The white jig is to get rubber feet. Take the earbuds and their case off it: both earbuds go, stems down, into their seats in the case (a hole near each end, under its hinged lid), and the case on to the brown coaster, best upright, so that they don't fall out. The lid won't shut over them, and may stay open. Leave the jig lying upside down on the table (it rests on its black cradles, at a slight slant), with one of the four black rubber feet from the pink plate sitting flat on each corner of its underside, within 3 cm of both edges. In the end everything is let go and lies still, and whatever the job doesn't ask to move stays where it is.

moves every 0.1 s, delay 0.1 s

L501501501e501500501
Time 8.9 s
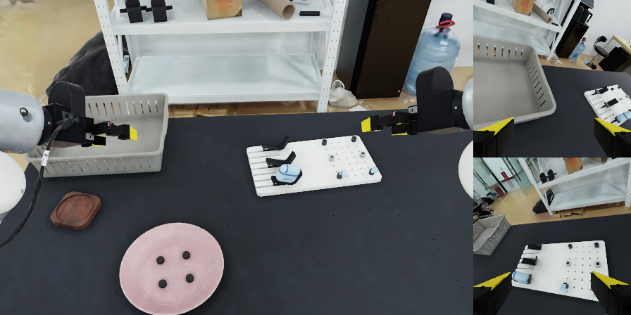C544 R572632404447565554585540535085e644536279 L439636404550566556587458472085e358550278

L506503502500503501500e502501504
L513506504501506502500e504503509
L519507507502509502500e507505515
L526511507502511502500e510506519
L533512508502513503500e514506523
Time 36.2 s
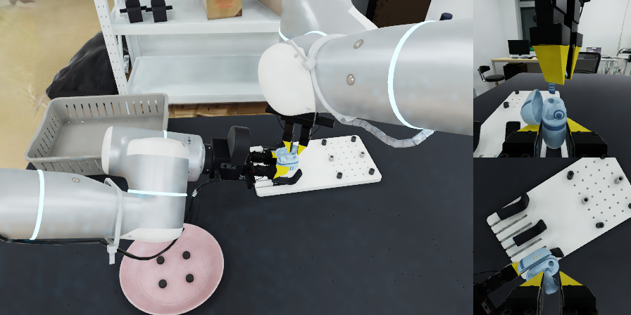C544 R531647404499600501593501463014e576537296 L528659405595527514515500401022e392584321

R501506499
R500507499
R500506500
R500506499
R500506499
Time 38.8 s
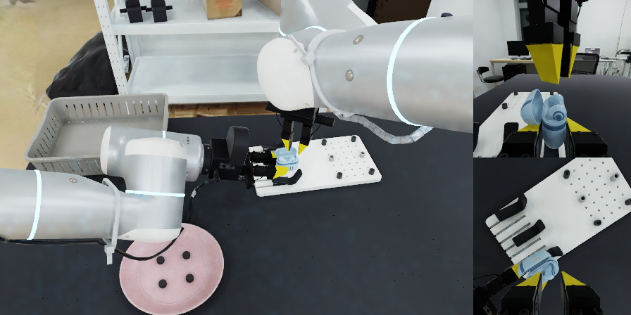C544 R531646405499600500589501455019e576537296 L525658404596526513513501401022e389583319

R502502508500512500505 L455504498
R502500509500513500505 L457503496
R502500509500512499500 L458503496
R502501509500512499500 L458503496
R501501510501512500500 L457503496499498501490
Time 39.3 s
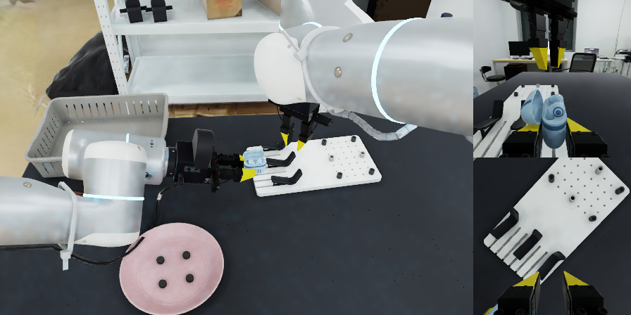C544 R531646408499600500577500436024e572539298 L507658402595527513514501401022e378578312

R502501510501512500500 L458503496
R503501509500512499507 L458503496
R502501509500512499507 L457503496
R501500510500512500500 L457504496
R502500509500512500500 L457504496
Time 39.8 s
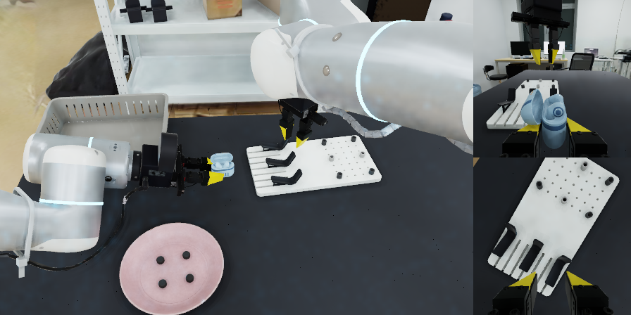C544 R531647411499600500563500422030e569542299 L490658400595527514514500401022e370573306

R503501510501512500500 L457503496500498500490
R502501509500512499500 L457503496
R502502508500512499506 L457504496
R501502510501511500506 L457504496
R502503509500511500500 L457503497
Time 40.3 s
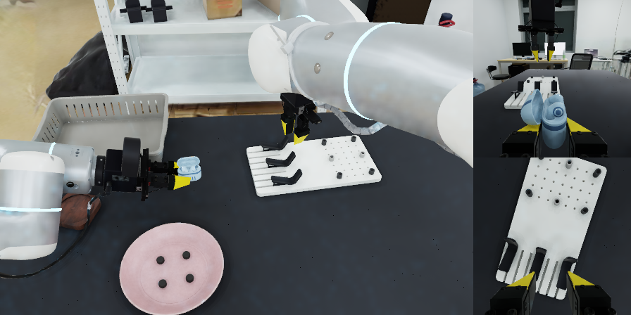C544 R531647415499600500544500410034e566545301 L473659397596526514515500401022e363570298

R502504508500511500500 L456503498
R502505508500511499500 L455503498
R502505508500510499500 L456503498
R502509508501509500505 L455503498499497501490
R502512507501509500505 L455503498500497501490
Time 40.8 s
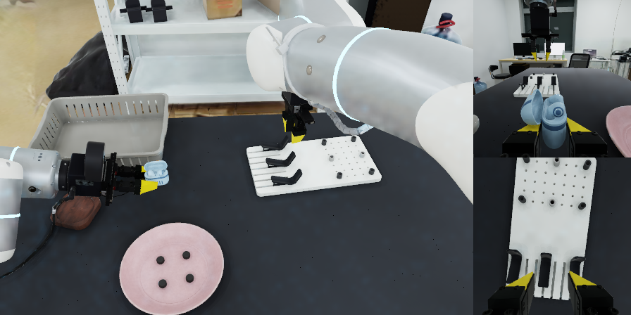C544 R531650419499600501524501403038e563549303 L453659394596526515515500401022e357566290

R503514505500508499500 L456503498
R502524503500505499500 L455503498
R501532502 L455503498
R503537498 L455503498
R503525497 L455503497499497501490
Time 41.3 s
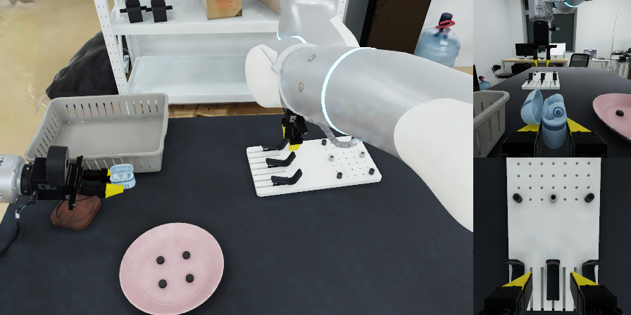C544 R531659421500600502517502401040e561553305 L437659392595526515516500401022e354564285

R502511498 L455504497
L458504497
L461508498
L466511498
L471512498
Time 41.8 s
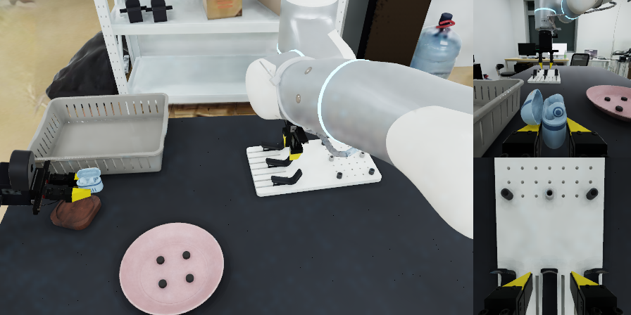C544 R532664420500600500516500401040e561555306 L419661390595526517517500401022e351564281

L480509499
L487510499
L491511499
L491512498
L491510498
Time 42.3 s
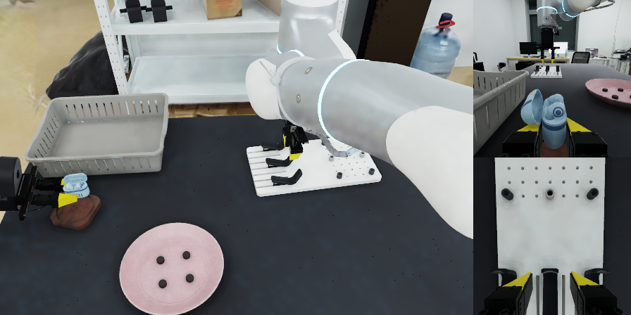C544 R532664421500600501516501401040e561555306 L413664390595526517518500402022e350566280

L492508499
L494507499
L495507499
L495507499
L494507499
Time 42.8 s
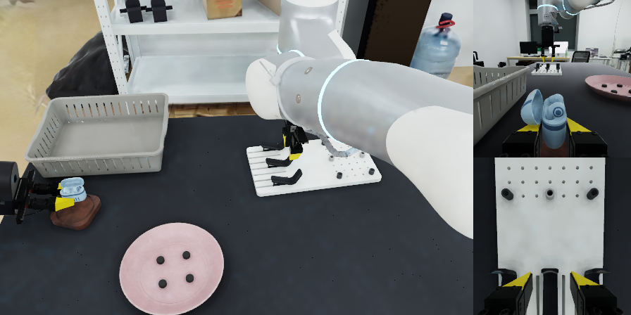C544 R532664421500600501516501401040e561555306 L411667390595526517518500402022e349567281

L495506499
L496504499
L498503499
L498503499
L498502499
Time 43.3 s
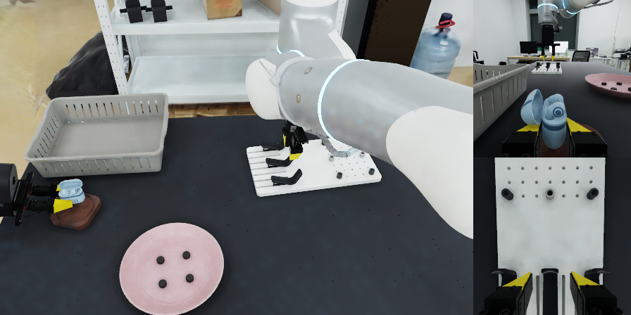C544 R532664421500600501516501401040e561555306 L409668390595526517518500402022e349568281

hold
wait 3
L500502500
L500504500
L500506500
L500505500
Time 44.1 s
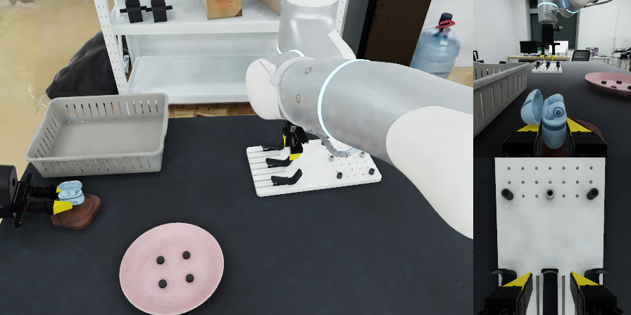C544 R532664421500600501516501401040e561555306 L409669390595526517518500402022e349569281

L500505500
L500505500
L500504500
L500504500
L500505500
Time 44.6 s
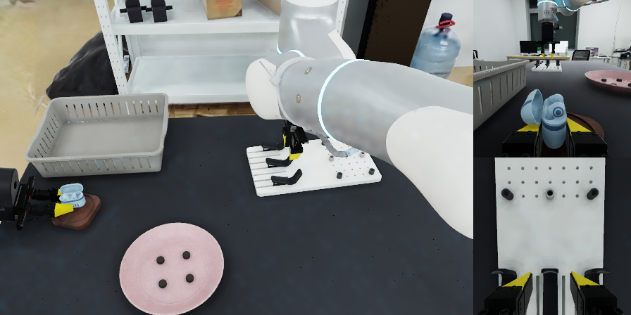C544 R532664421500600501516501401040e561555306 L409671389595526517518500402022e349570282

L500506500
L500500500
hold
L500499500
hold
L500500500500500500517
L500500500500500500517
L500500500500500500513
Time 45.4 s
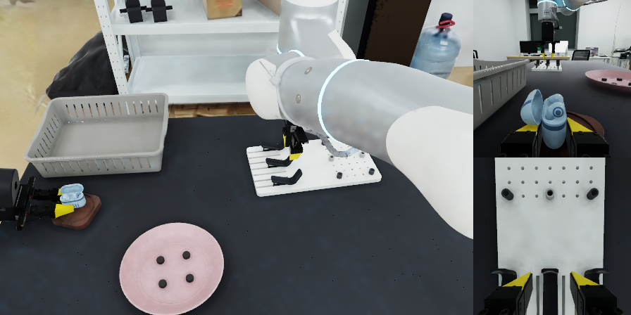C544 R532664421500600501516501401040e561555306 L409671390595526517518500402036e349570282

hold
hold
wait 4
L487495497
L473490495
L468479497498498500500
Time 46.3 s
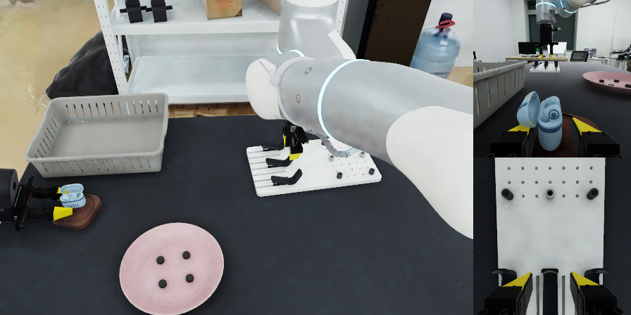C544 R532664421500600501516501401040e561555306 L408670388595525516517499401037e349570281

L473470499496497500500
L486477500
R500505500 L496474502499499500500
R499511501 L503467501496499498500
R500516501 L505458501495499498500
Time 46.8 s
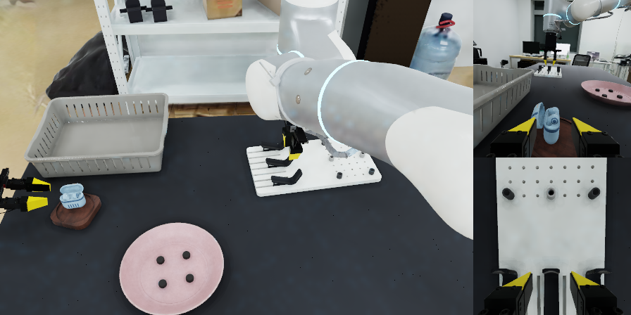C544 R532664421500600501516501401040e561556307 L399659387595525517520492402037e348564277

R500511500 L503472501
R500511499 L508473501497499498500
R499512500 L514470501492498496500
R500513498 L513473501494499497500
R501512498 L520477502492498497500
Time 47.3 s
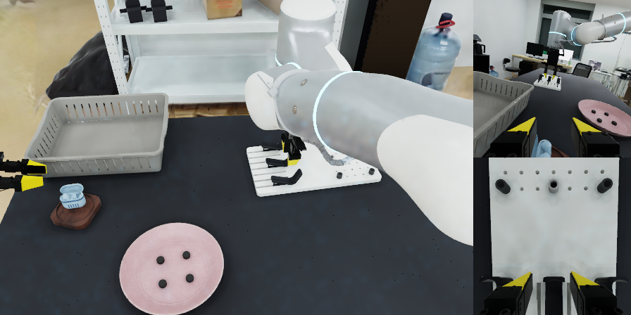C544 R532670422500600501516501401040e560558308 L403645388596523518522481404037e350557273

R500510498 L529481502488497495500
R500507498499500500460 L540486501487498494500
R500504498499500500460 L543493501486497494500
R500501499499500501476 L533496500491499495500
R500501499500500501481 L535498498491499495500
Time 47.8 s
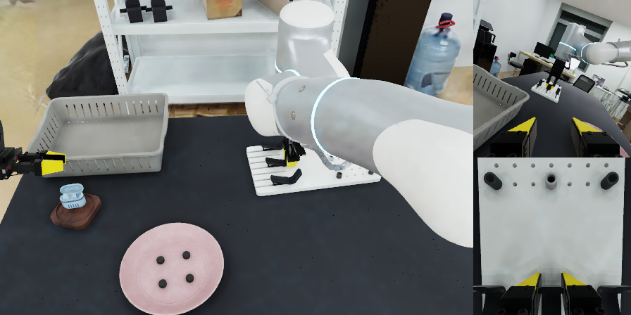C544 R532673421500600501516500401021e560560309 L417639389596519519526457414037e353553273

R500501499500500500481 L537500503487497495500
R500501498499500500480 L536498499490499495500
R500492499 L538497499490500495500
R499482500 L539499501487498494500
R499481502 L536498500491499495500
